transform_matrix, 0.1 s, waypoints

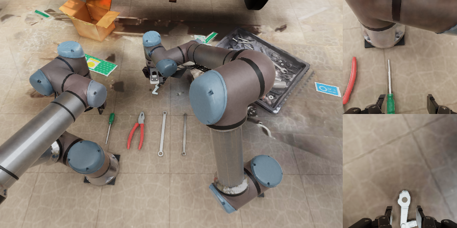R 467 131 47, 0 0 -100, -39 -92 0, 41. L 220 379 151, -22 3 -98, 10 100 1, 67. Camera -172 10 935, 46 2 -89, 7 -100 1
right matrix: 0.921 -0.390 -0.003 0.467 -0.390 -0.921 0.003 0.131 -0.003 -0.001 -1.000 0.047; gripper: 0.041
left matrix: -0.971 0.098 -0.217 0.220 0.095 0.995 0.028 0.379 0.218 0.006 -0.976 0.151; gripper: 0.067

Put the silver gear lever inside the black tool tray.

right matrix: 0.925 -0.380 0.001 0.479 -0.380 -0.925 0.002 0.126 0.000 -0.003 -1.000 0.016; gripper: 0.040
left matrix: -0.971 0.099 -0.218 0.221 0.096 0.995 0.023 0.380 0.219 0.001 -0.976 0.151; gripper: 0.068
